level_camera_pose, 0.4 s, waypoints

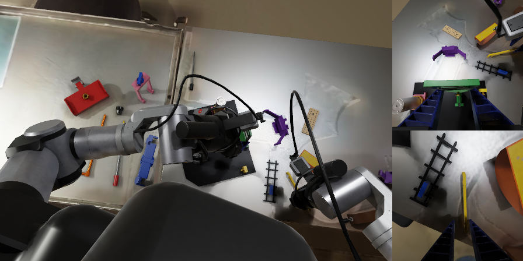R 323 916 30, -2 100 6, 90 -1 44, 27. L 136 800 191, 68 71 17, 24 1 -97, 44. Camera 973, 0 97 25, 100 0 0
R581729258498600506590499544027 L534700298568571517524501403044

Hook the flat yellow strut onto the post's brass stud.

R583729258500600502589499546028 L534700298568571517524501403000
